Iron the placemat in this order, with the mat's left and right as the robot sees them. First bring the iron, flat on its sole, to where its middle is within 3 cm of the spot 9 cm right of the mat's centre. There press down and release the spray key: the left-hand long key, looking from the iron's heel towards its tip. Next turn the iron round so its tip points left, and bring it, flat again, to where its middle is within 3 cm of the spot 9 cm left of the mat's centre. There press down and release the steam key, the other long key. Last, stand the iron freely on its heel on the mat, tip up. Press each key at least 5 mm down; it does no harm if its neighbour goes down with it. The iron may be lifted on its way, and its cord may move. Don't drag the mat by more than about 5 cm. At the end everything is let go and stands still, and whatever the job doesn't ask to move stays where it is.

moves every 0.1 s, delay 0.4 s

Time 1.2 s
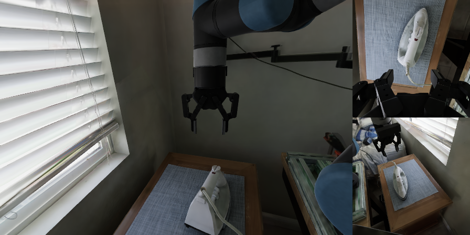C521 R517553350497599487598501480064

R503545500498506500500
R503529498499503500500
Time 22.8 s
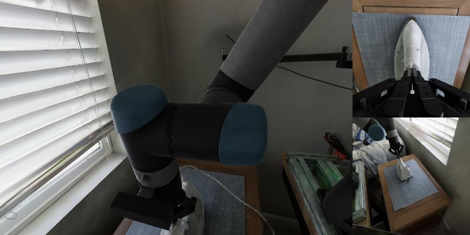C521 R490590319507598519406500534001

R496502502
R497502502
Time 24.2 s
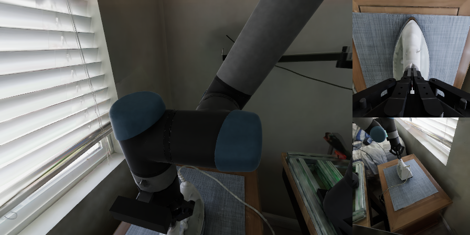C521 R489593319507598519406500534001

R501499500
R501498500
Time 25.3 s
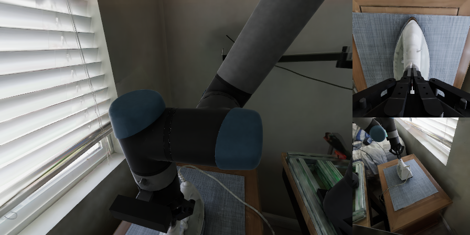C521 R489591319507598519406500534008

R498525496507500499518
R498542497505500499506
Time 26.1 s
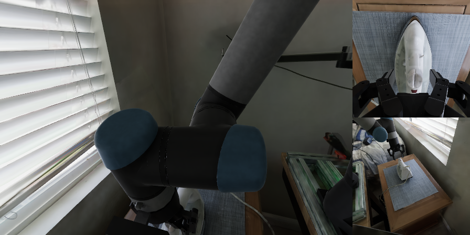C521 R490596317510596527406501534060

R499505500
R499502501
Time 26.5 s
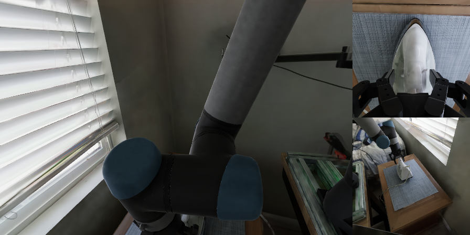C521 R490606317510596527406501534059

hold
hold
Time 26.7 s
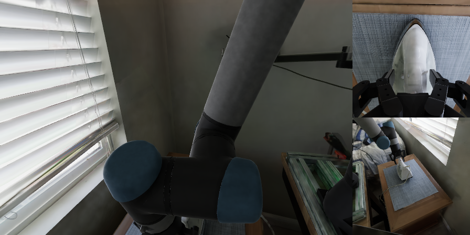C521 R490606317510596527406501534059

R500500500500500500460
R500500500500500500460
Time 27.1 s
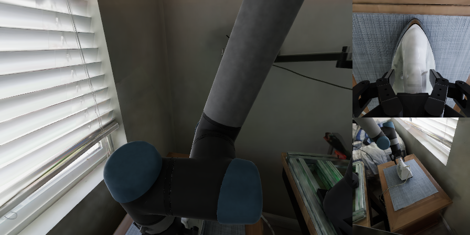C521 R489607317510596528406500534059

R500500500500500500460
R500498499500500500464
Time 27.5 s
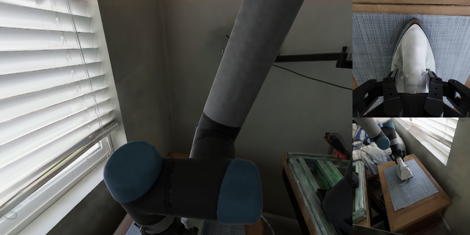C521 R489606317510596528406500534045

R500498499
R500498499
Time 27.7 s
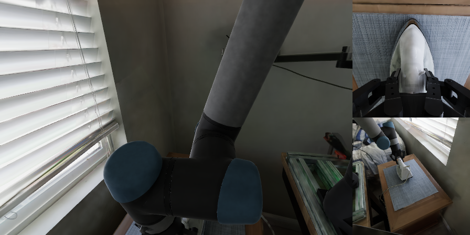C521 R489606317510596528406500534036

hold
hold
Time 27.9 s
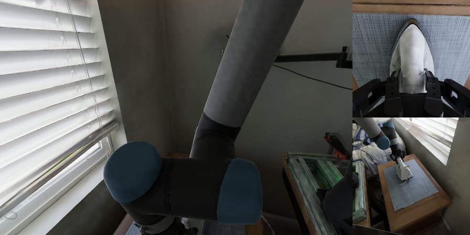C521 R489606317510596528406500534036

R500494502497500501490
R501490504493500503490
R503485509487500505490
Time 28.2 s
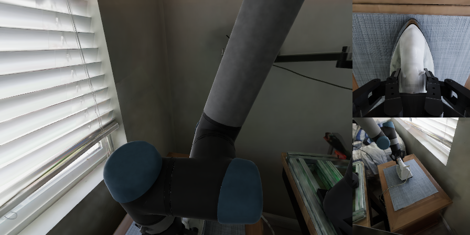C521 R489606317510596528406500534036

R504481513483500506490
R507475521476500509490
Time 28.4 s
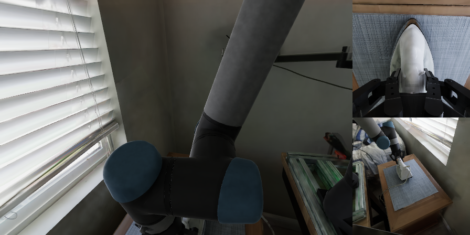C521 R489606316510596528406500534036

R509470527471500510490
R511462532464500513490
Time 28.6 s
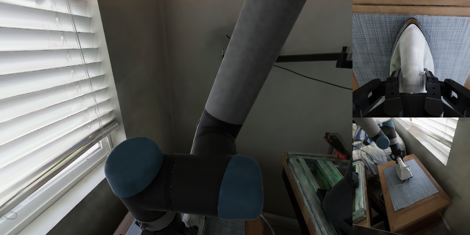C521 R490605317509596525406500534036

R512456536460500515490
R510452533456500517490
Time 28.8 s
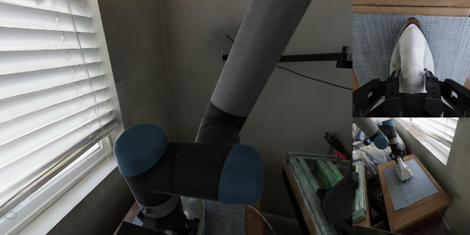C521 R490603318507598519406500534036

R508451529453501518490
R506452523451501519490
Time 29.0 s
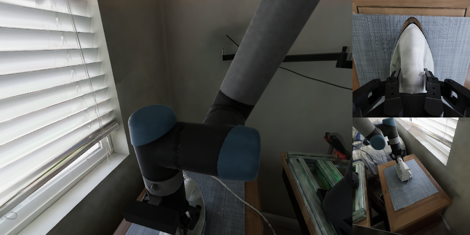C521 R491601320504599511406501534036

R504453519450501520490
R501460515451502520490
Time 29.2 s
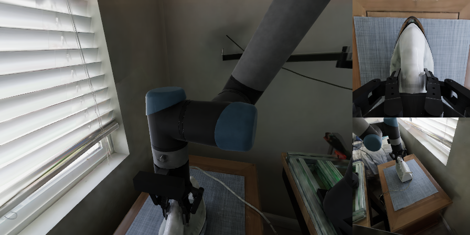C521 R493595325498600490406502533036

R500466512452502519490
R499478510455502518490
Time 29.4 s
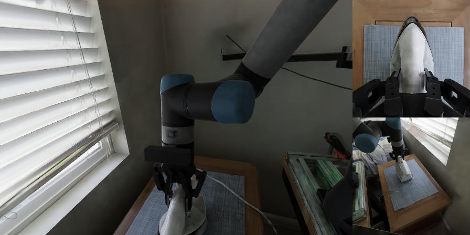C521 R494589328492595471406502533036

R498488509457502517490
R499499510461502515490
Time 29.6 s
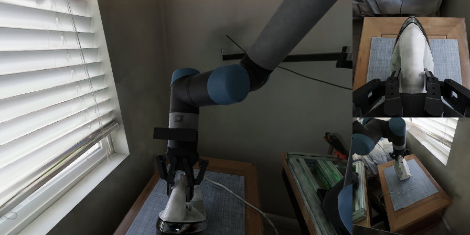C521 R495584330486586452405502532036

R500507511465502513490
R501512513470502511490
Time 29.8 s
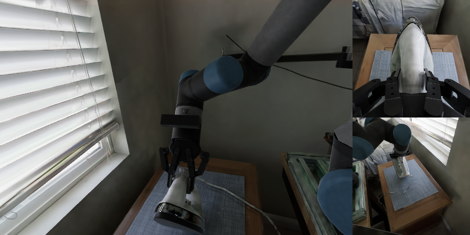C521 R496580331479573435405502532036

R503515515474502510490
R504516518479501508490
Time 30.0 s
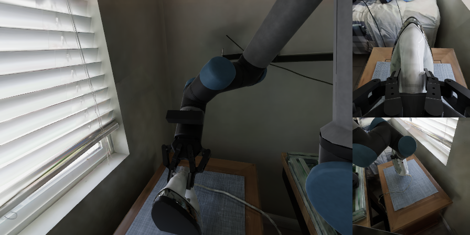C521 R496578332475559423405501532036

R506515521482501507490
R507514523486501505490
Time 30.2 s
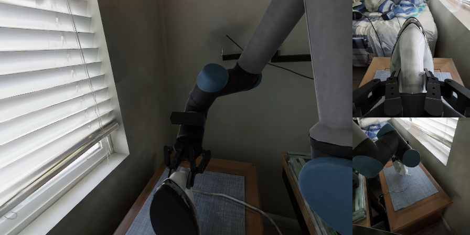C521 R496578333471545415405501533036

R507512524488501504490
R507510522491501503490
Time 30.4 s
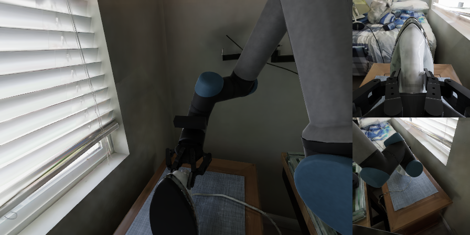C521 R496580334469534411406500533036

R506509520493501502490
R506507517495501502490
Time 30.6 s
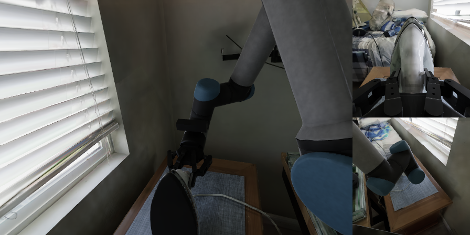C521 R496581336468528409406500533036

R505506514497500501490
R504505510
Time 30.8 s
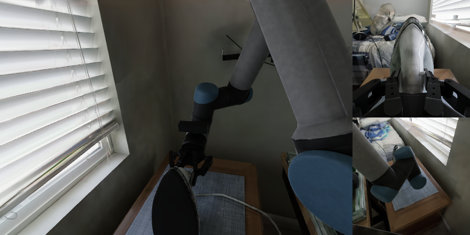C521 R498583339468521408406500533036

R502504507
R501503504
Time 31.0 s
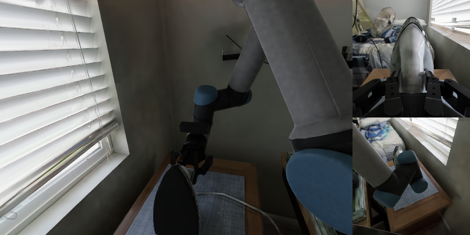C521 R498584341467518407406500533036

R501502502
R501502501
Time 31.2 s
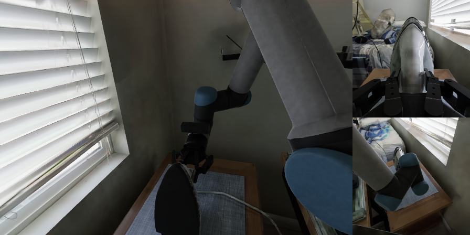C521 R499584343467517407406500534036

hold
hold
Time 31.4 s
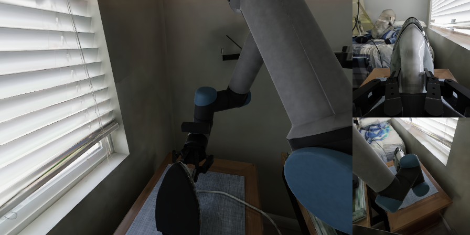C521 R499585344467517407406500533036

hold
R500501501
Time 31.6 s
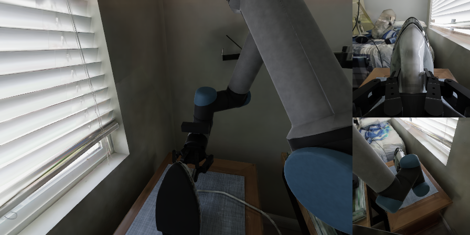C521 R499585344467517407406500533036

R500502502
R500502503
R501502503
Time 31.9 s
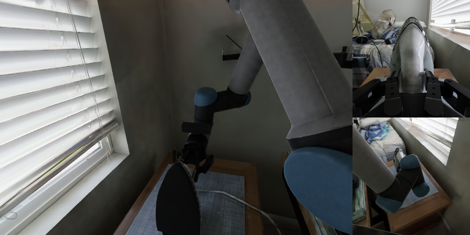C521 R499585344467516407406500533036

R500500500
R500500500
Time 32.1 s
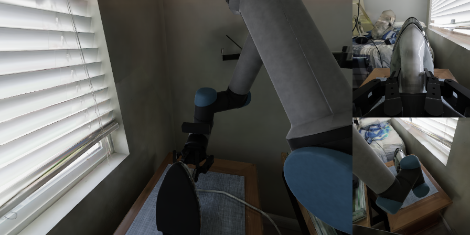C521 R499585344467516407406500533036

hold
hold
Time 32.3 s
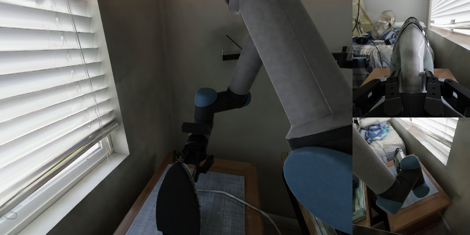C521 R499585345467516407406500534036

R500500499500500500532
R500499499500500500532
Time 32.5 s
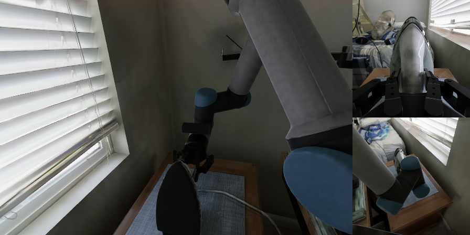C521 R500585345467516407406500534036

R502498507500500500532
R505496515500500500532
R509493527500500500524
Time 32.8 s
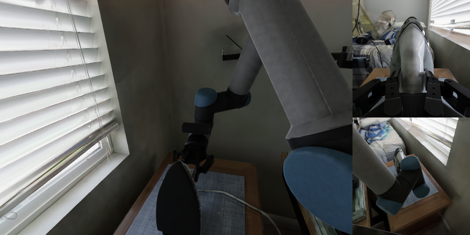C521 R500585345467516407406500534036

R513491537500500500511
R513491538
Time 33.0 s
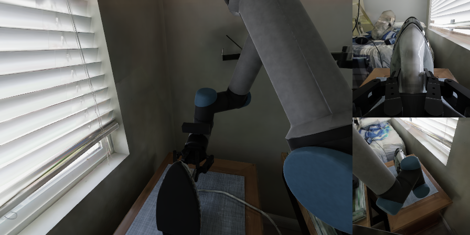C521 R500585345467516407406500534040

R513491536
R509494526
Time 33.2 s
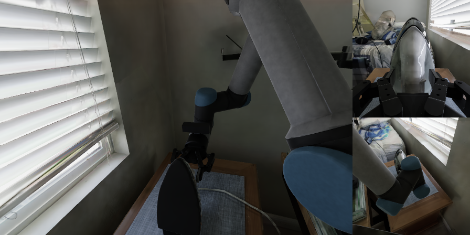C521 R500585346467516407406500534063

R506496517
R503498510
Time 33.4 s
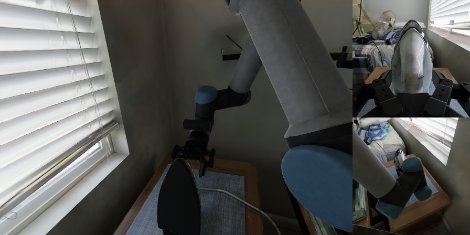C521 R501584350467516407406500534068

R502499505
R501500503
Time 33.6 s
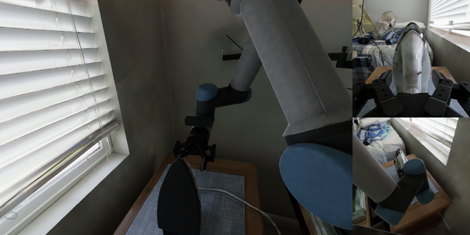C521 R503583355467516407406500534068

hold
hold
